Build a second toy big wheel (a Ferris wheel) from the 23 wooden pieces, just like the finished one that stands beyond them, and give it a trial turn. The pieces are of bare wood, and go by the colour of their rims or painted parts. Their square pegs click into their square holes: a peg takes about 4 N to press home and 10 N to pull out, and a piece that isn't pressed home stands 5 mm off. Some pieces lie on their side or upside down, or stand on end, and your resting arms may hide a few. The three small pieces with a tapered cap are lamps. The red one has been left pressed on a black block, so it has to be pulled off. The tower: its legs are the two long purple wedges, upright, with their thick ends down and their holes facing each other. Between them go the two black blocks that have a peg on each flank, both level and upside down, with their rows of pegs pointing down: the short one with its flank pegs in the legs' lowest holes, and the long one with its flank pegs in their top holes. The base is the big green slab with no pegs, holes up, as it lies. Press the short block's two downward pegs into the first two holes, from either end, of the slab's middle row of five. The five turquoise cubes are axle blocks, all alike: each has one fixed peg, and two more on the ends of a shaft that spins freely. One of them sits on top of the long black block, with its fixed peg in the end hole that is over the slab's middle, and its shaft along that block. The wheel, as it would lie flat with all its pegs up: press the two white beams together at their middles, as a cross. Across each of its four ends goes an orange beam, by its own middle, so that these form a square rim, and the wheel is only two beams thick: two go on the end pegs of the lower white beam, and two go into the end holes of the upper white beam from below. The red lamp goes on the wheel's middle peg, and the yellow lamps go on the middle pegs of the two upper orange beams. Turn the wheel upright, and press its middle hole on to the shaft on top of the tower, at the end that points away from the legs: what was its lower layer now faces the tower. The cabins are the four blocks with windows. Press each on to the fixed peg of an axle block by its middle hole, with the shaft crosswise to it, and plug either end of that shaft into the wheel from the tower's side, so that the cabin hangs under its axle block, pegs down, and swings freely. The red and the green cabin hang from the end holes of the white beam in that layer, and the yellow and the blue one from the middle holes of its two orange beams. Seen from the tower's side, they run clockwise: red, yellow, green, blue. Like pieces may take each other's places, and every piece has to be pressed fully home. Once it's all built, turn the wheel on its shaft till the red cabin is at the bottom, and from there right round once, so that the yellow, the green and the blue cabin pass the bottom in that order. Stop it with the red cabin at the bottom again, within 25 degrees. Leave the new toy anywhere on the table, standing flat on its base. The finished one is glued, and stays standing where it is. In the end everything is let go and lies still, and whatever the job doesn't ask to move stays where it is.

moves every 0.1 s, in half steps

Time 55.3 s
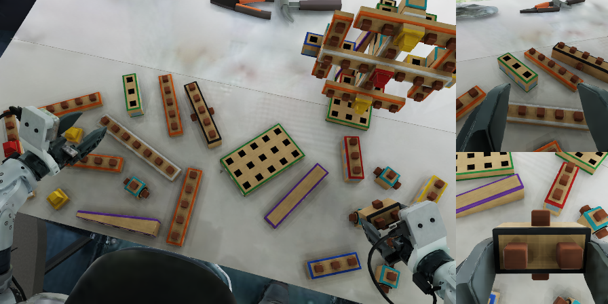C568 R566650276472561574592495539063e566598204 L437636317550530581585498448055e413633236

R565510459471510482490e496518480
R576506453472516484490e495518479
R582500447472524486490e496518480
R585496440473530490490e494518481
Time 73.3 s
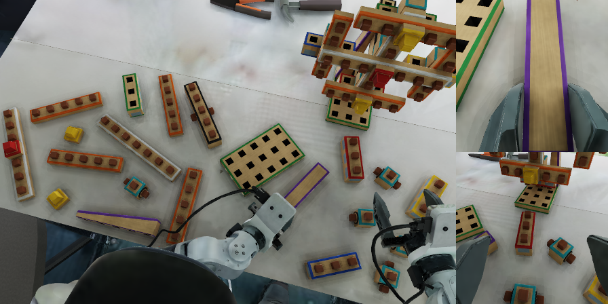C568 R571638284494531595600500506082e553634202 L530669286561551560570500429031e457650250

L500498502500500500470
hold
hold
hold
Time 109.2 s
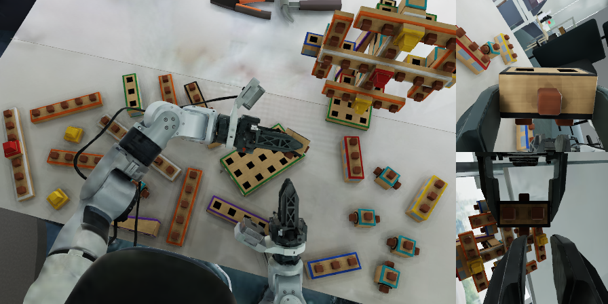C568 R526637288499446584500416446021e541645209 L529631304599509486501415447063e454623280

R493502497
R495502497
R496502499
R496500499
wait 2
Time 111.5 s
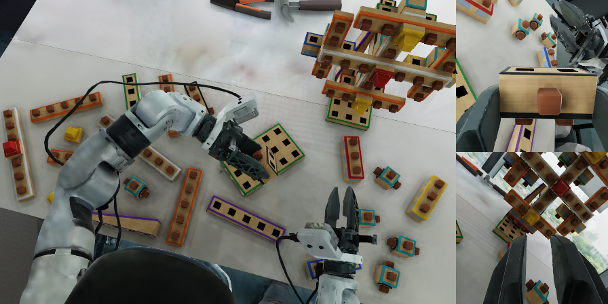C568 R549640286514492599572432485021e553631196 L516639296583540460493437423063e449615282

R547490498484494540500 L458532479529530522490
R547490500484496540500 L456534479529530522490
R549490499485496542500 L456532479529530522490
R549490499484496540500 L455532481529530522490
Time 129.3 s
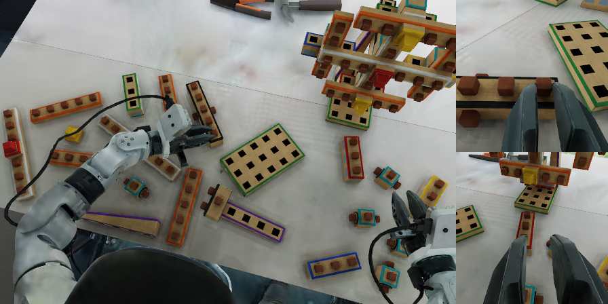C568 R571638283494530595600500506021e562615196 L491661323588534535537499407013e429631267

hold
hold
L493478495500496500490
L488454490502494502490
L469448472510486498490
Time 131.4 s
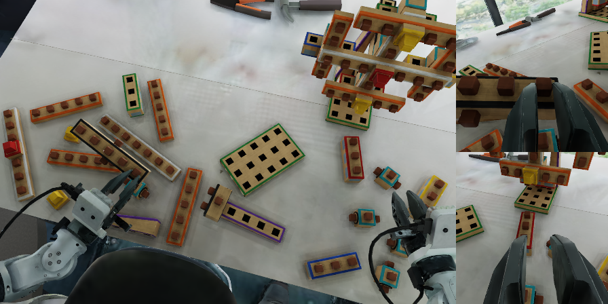C568 R571638283494530595600500506021e562615196 L457644294554511583580524445013e405609236

L488490482508496498490
L489500486506496499490
L489508486504496499490
L489512486502496500490
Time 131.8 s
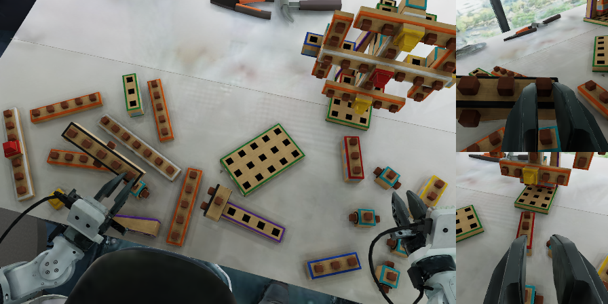C568 R571638283494530595600500506021e562615196 L455643292552507585581526448013e405610234

L488514484500496500490
L488514484500496498490
L493512485
L495510489
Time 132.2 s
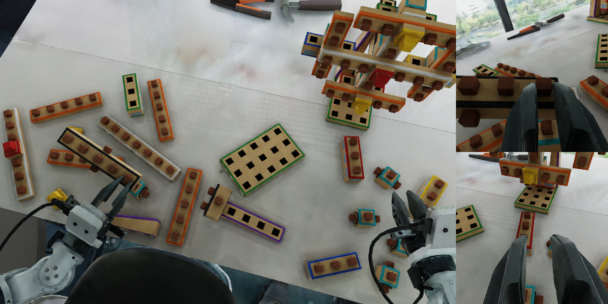C568 R571638283494530595600500506021e562615196 L453645291550505586583527450013e405612232

L498506490
L500504492
L500504492
L500504492
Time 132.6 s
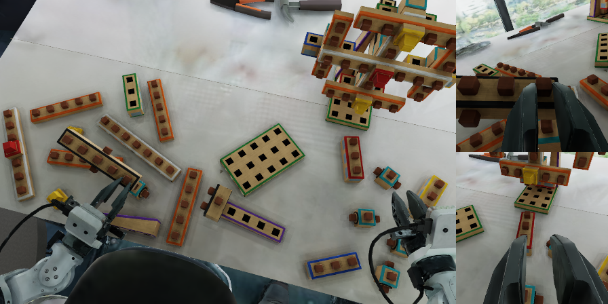C568 R571638283494530595600500506021e562615196 L453645291550506586583527450013e405612231

L501502494
L501500496
hold
hold
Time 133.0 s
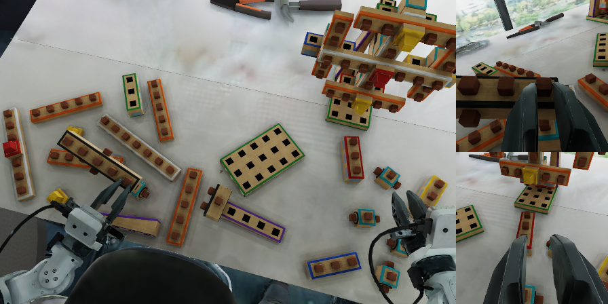C568 R571638283494530595600500506021e562615196 L453645290550506586583526450013e405612231

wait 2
L499510496
L498520492
L496522493498498500490
L497518495
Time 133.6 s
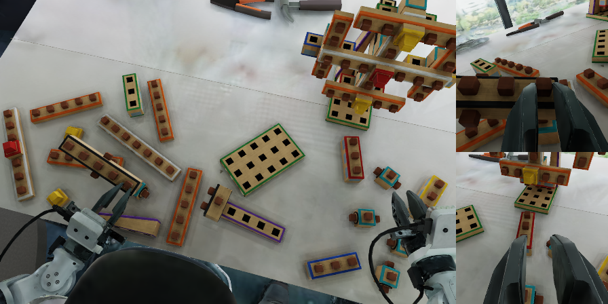C568 R571638283494530595600500506021e562615196 L453648289550506586583525450013e405614230

L499512496
L498508498
L500510498
L500514500
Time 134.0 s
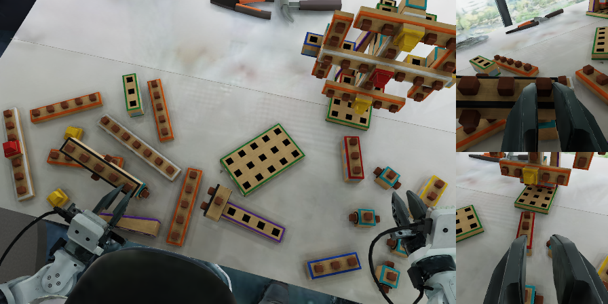C568 R571638283494530595600500506021e562615196 L453649288550507587583525450013e405615229

L500516500
L498516500
L497514503
L497508505
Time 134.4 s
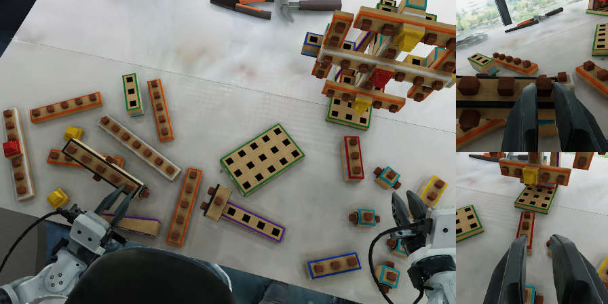C568 R571638283494530595600500506021e562615196 L453651289550507586583525450013e406617229

L498506509
L496506511
L496506509
L495508505
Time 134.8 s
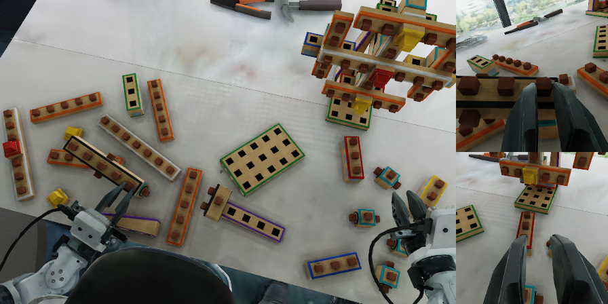C568 R571638283494530595600500506021e562615196 L453651290551506586583526450013e406618229

L493508508483498498490
L494506511468498495490
L495504513459498493490
L493502516457496491490
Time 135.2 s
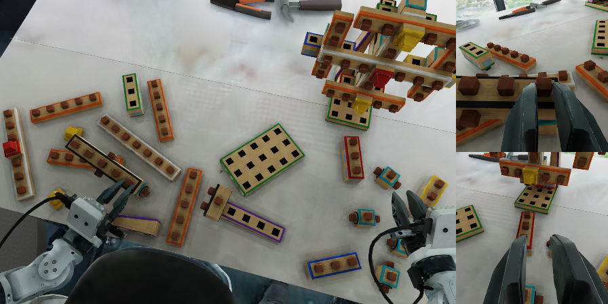C568 R571638283494530595600500506021e562615196 L452651292551519584583515446013e405610235

L494504518457496491490
L494502518457496489490
L494502511474496492490
L495500505489496494490
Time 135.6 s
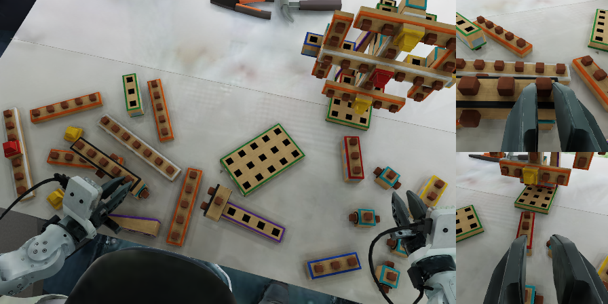C568 R571638283494530595600500506021e562615196 L452651294552534578583500445013e406601242

L497500503
hold
hold
hold
hold
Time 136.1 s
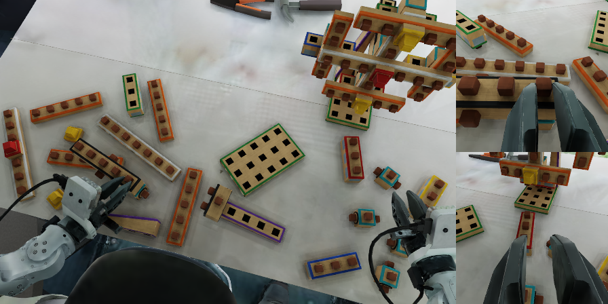C568 R571638283494530595600500506021e562615196 L451651294552534579584499446013e406601242

hold
L498506500498498502490
L497512497
L497520495495498505490
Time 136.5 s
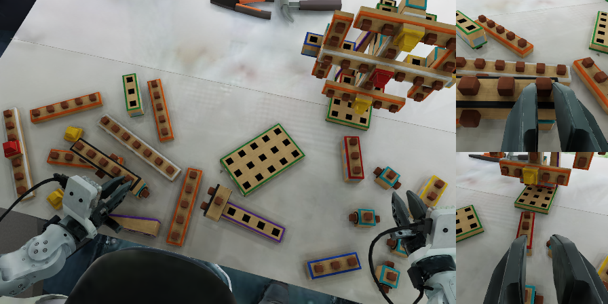C568 R571638283494530595600500506021e562615196 L452651294551534579584498446013e406601241

L494528491492500508490
L489540488488500511490
L486546485486498511490
L484544485486498511490
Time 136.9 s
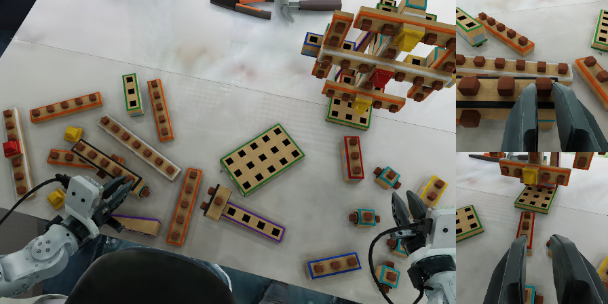C568 R571638283494530595600500506021e562615196 L452652294550534579585498447013e405603240

L488538482487500513490
L486536485486500511490
L493518489493500506490
L499500494502502500490
L499500494
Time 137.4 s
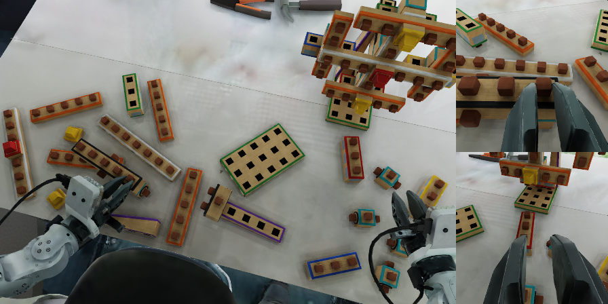C568 R571638283494530595600500506021e562615196 L452652294551534579584499446013e405603240

L497506495
L497506497
L497508495
L497508495
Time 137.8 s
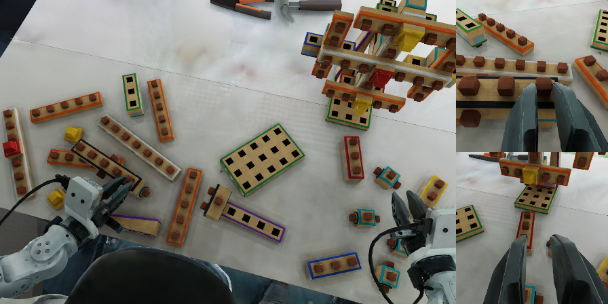C568 R571638283494530595600500506021e562615196 L452652294551534579584499446013e405603240

L497508497
L497506497
L497506497
L497506497
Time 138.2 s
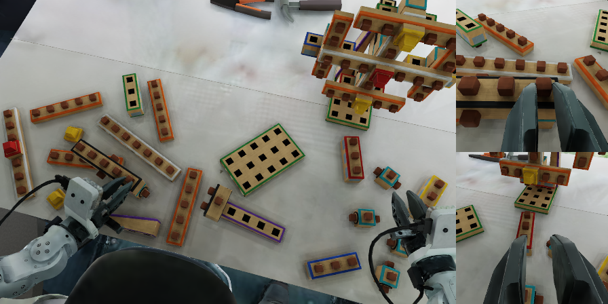C568 R571638283494530595600500506021e561615196 L451652294551533579584499446013e405603240

L498506498
L498506498
L498504498
hold
R486498501508492490540 L502480498500502500490
R474494504516484478540 L506458499502504502490
R462492506522478471531 L524444497513514495490
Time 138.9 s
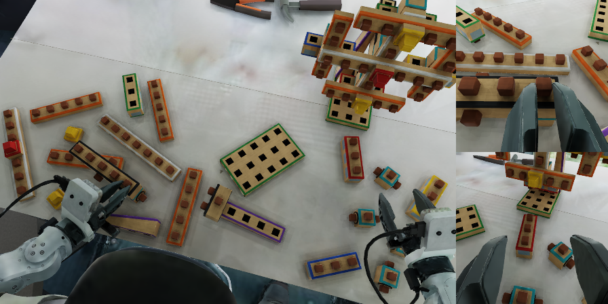C568 R570638283492527596599495510054e561616195 L451652292551539577583502444013e407598244

R459490507524474468513 L543434501528522486490
R458490505524474468500 L553430500537530482490
R462492502523474466500 L556438494536536488490
R460494503523474466500 L555440490535538490490
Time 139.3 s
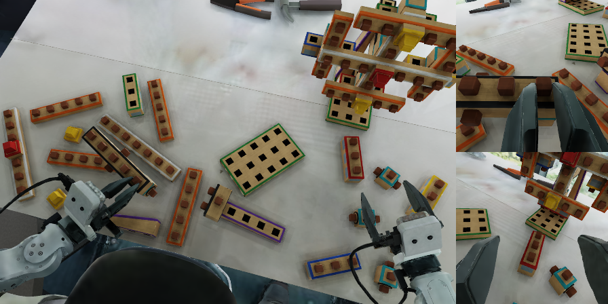C568 R562636285480514597593471524067e559621196 L458644291566524571572508431013e407598244

R460494503522474469500 L555442488533538491490
R460496503522474469500 L555444488532536489490
R460496503522476469500 L555444488532536489490
R458496503522476469500 L554450486530538489490
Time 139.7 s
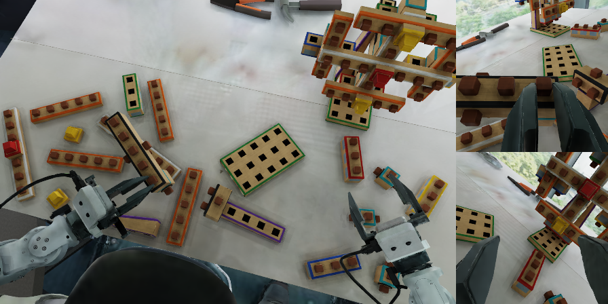C568 R556635286468506594581450531067e558625199 L467637288581511558556518419013e406602242

R457496501522474469500 L553454482529538492490
R457496501522474469500 L553462482526538490490
R457498501522474469500 L554470478525540492490
R457498501522474469500 L554476478525540490490
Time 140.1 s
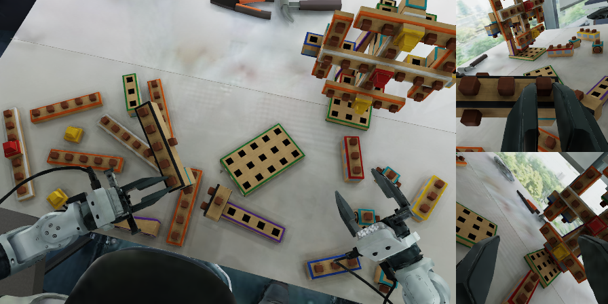C568 R550633287455501589564431534067e558628203 L476633286592501539537529412013e406611242

R457498501522474471500 L554482476523542493490
R457498501522474471500 L556486475521542491490
R457498499522474471500 L554490476519542494490
R457498499522474469500 L554492476519542494490
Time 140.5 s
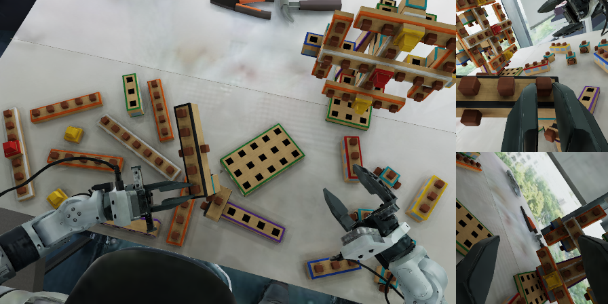C568 R543632288442499581545416531067e558631209 L486633282599496515516537409013e410622246

R457498499522474469500 L552492476521542493490
R457498501522474469500 L552490476521542491490
R457500501520474471500 L552492476521542491490
R457500499520472471500 L531488483515528493490
